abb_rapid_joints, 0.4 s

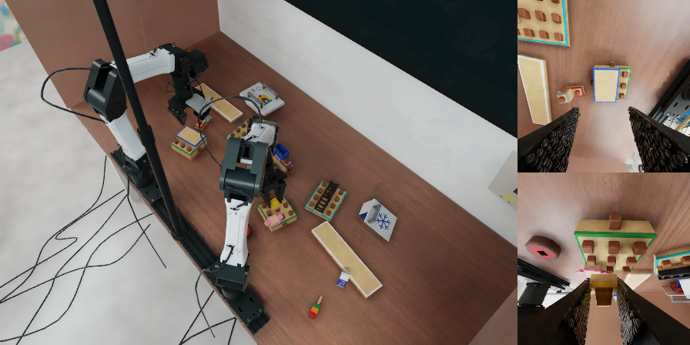R joints 36 117 85 -82 19 -38, 263 -126 81, -13 -49 -86, 98 -21 -2, 31. L joints 11 85 68 -74 0 85, 243 294 155, 1 0 -100, -96 -27 -1, 68. Camera -168 -549 1070, 38 44 -81, 76 -65 0
T_ROB_R: MoveAbsJ [36.1,117.3,84.8,-81.6,18.6,-37.9], vmax, fine, tool0;
T_ROB_R: g_MoveTo 30.9;
T_ROB_L: MoveAbsJ [10.9,85.0,68.4,-73.6,-0.1,84.8], vmax, fine, tool0;
T_ROB_L: g_MoveTo 67.9;

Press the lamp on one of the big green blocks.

T_ROB_R: MoveAbsJ [35.7,117.0,84.7,-81.0,19.4,-38.0], vmax, fine, tool0;
T_ROB_R: g_MoveTo 0.0;
T_ROB_L: g_MoveTo 66.8;
